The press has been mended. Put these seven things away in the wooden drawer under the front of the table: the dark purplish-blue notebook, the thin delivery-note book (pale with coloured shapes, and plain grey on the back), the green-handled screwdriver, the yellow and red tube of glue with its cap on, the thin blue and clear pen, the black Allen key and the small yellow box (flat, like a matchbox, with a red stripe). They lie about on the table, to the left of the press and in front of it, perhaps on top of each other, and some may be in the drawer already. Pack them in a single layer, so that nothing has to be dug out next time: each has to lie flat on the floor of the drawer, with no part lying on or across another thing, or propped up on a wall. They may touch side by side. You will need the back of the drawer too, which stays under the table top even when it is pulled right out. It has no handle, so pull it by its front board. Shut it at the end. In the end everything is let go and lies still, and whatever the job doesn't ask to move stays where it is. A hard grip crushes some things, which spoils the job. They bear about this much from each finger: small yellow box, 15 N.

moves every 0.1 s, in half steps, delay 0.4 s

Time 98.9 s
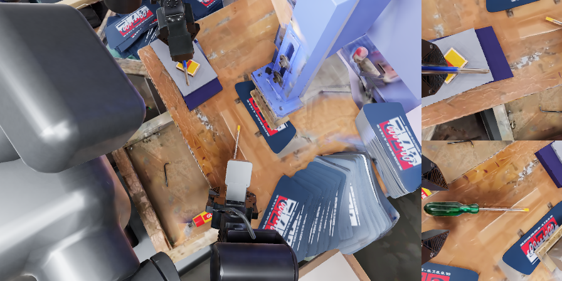C577 R514723270505591541599500487057e505651169 L483718354504599488401502484010e399638382

L460512455494524501491
Re524482499 L463512454494522498491
Re527480499 L462512444491526496491
R504500498 L462512452493522500491
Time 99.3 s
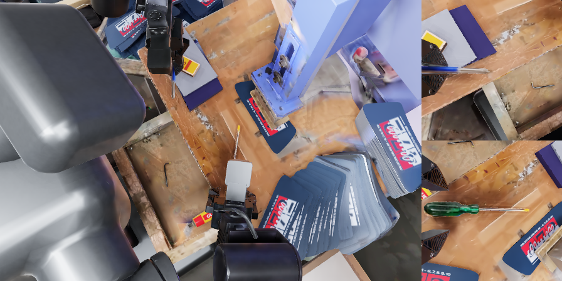C577 R515723270505591541599500487057e508649169 L475721344503599483400503504010e396635383

L468512451492520497491
L466512438489524495491
L465510444489522498491
Re519484500 L468510443491522496491
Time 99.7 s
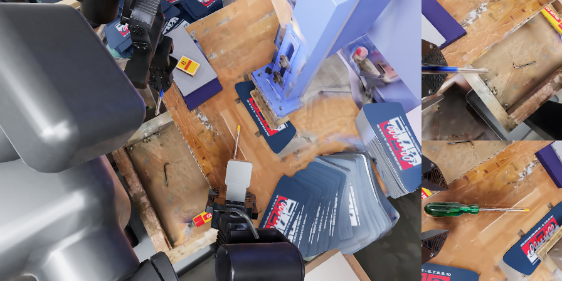C577 R515723270505591540599500487057e510647169 L469723335501598478402506520010e393634382

Re519484500 L466510438488524492491
R504502498 L468510439489522495491
L468514443489520495491
L469520434488522492491
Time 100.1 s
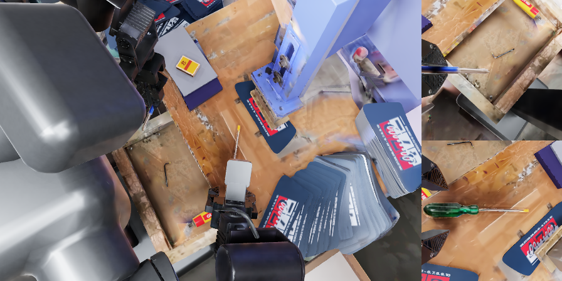C577 R514723270505591541599501487057e511647169 L464725324502596472407512535010e392634382

L469522444492520495491
L476538456491514496491
L484556466493512496491
Re512488500 L486566481497506501491e500542474
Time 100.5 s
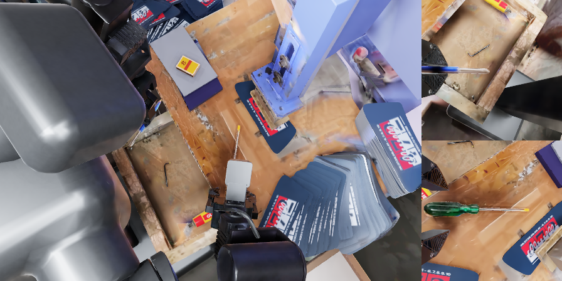C577 R515723270505591541599500487057e513645169 L459727311502593464415521548010e391637380

Re513488499 L493562488e502540475
L501560498502504501491
L504556500504508500491
L517534506512518503491
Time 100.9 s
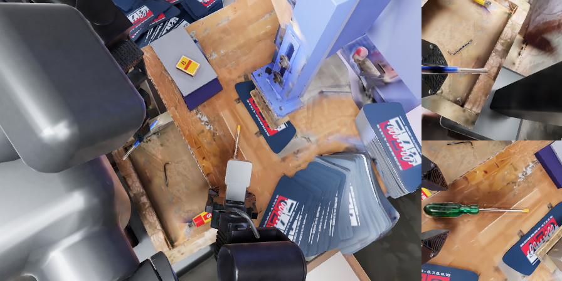C577 R514723270505591541599500487057e513645169 L456735305502592460420525554010e392641378

L526514512519528503491
L539504513519530500491
L536504514519532503491
L536504514518532505491
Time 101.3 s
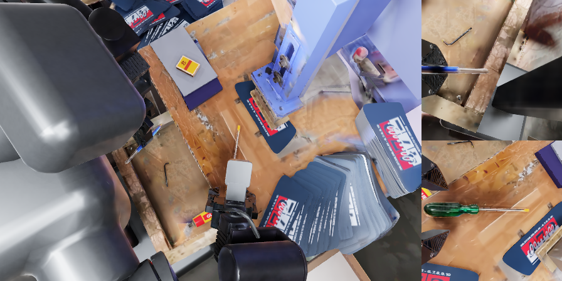C577 R515723270505591541599500487057e514644169 L455748306497593464424521561010e397650373

L537502512518532505491
L535514516516526505491
L532524509509520504491
L519520508507512504491
